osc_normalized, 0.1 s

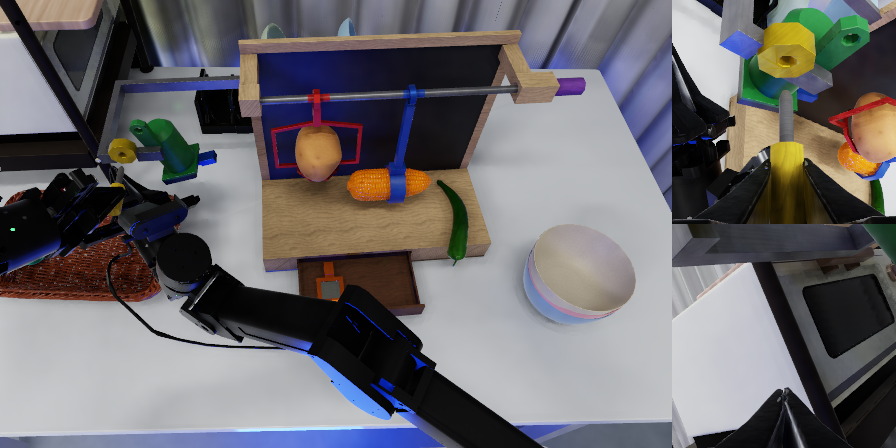R 414 281 190, 75 56 35, 66 -64 -40, 0. L 312 231 271, 76 -44 -49, 5 -70 71, 15. Camera -4 -4 699, 55 -4 -84, -3 -100 3

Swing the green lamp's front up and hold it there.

[-0.003, -0.001, 0.003, 0.000, 0.000, 0.000, 0.99, 0.000, 0.000, 0.000, 0.000, 0.000, 0.000, 1.00]
